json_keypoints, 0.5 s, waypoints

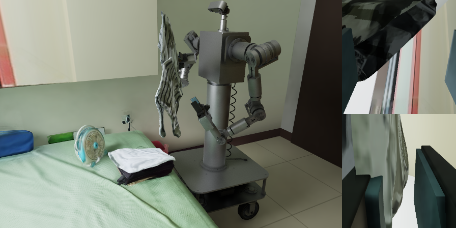R 366 189 759, 51 80 32, -86 49 16, 12. L 299 259 527, 54 -14 83, -39 -91 10, 45. Camera 855 1408 923, -33 -88 -34, -94 35 0
{"right": {"points": [303.9, 93.0, 721.0, 379.1, 180.8, 756.9, 352.0, 196.3, 762.0]}, "left": {"points": [233.8, 276.3, 427.5, 286.3, 229.1, 529.9, 312.0, 288.9, 523.4]}}

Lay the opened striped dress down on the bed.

{"right": {"points": [303.3, 93.1, 719.7, 374.2, 183.2, 756.3, 357.2, 193.1, 759.6]}, "left": {"points": [228.3, 241.7, 433.3, 288.0, 202.8, 535.1, 298.2, 266.2, 533.0]}}
